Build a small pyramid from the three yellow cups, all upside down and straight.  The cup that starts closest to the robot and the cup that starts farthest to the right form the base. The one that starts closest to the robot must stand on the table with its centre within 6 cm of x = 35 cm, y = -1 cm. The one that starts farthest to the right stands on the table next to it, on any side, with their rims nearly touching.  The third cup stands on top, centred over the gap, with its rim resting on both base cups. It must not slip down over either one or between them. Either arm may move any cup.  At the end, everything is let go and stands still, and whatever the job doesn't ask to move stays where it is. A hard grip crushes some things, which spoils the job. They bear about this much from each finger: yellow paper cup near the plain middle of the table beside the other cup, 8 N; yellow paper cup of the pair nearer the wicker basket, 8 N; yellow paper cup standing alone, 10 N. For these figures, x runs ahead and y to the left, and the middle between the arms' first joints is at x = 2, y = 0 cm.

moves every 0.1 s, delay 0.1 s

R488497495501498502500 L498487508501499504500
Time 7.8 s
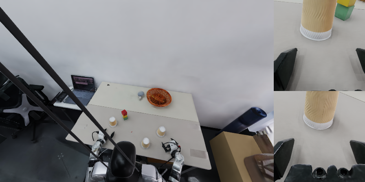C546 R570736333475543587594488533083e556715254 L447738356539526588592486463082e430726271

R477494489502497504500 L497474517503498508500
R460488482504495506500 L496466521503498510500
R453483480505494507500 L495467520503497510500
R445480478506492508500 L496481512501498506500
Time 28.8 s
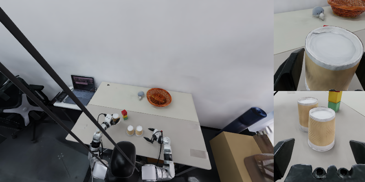C546 R525725345417526549551501586081e559717277 L466707374556525579581501442061e429716302

L571484470498521500500
L570485470498521501500
L567493472499519501500
L564501473498518502500
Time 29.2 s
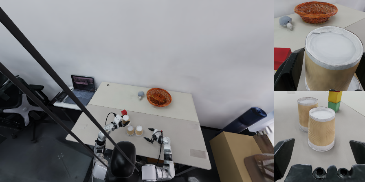C546 R525725345417526549551501586081e559717277 L493698362576525560562500422061e438714310

L545516481499515502500
L529525488499512501500
L512520496500506500500
L506508499
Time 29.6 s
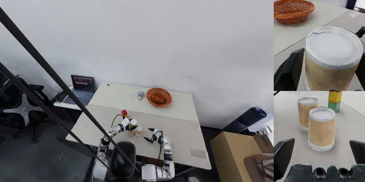C546 R525725345417526549551501586081e559717277 L505705356584527548550499413061e442715311

L502500501
hold
hold
hold
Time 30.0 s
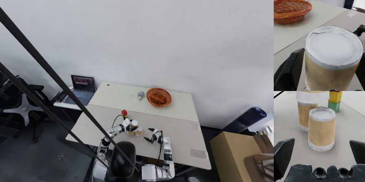C546 R525725345417526549551501586081e559717277 L505705356584526548549499413061e442716310

hold
hold
L501504501
L502510501
L502513500
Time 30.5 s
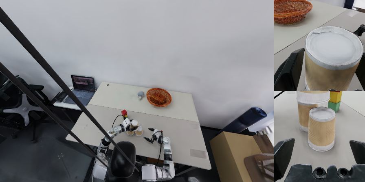C546 R525725345417526549551501586081e559717277 L505707357584526548550499413061e442717309

L502511500
L501506500
L500503500
L500501499
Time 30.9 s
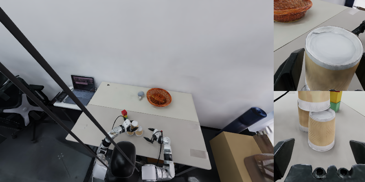C546 R525725345417526549551501586081e559717277 L506709357584526548550500413061e441718308

hold
hold
L500501499500500501522
L500500499500500501522
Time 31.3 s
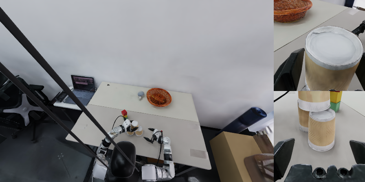C546 R525725345417526549551501586081e559717277 L506709357584526548550500413065e441718308

L491498493500501500513
L482494488
L468488480
L462484474
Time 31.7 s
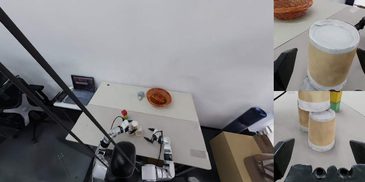C546 R525725345417526549551501586081e559717277 L500709354584527548550500413081e437718305

L462485475
L467487477
L481491486
L492494493
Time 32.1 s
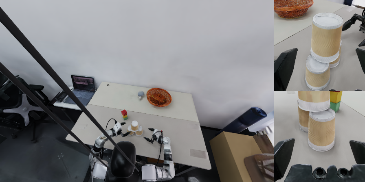C546 R525725345417526549551501586081e559717277 L489706347584527548550500413081e430718300

L499497499
hold
hold
hold
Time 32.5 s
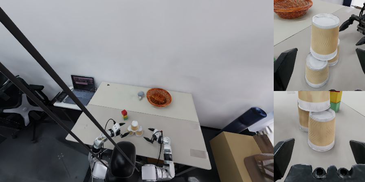C546 R525725345417526549551501586081e559717277 L488705346584526547549500413081e429718299

hold
hold
hold
hold
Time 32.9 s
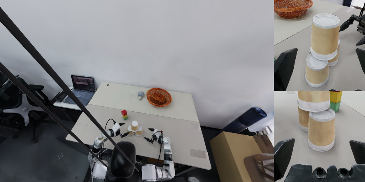C546 R525725345417526549551501586081e559717277 L487705346584526547549500413081e429718299

hold
hold
hold
hold
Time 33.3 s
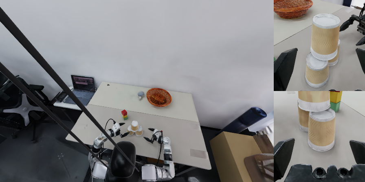C546 R525725345417526549551501586081e559717277 L487705346584526547549500413081e429718299

hold
hold
hold
hold
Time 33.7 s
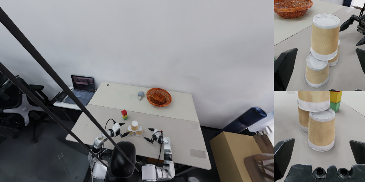C546 R525725345417526549551501586081e559717277 L487705346584526547549500413081e429718299

hold
hold
hold
hold
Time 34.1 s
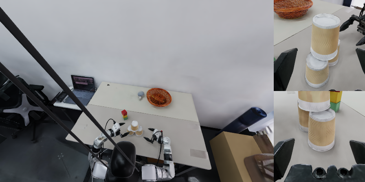C546 R525725345417526549551501586081e559717277 L487705346584526547549500413081e429718299

done
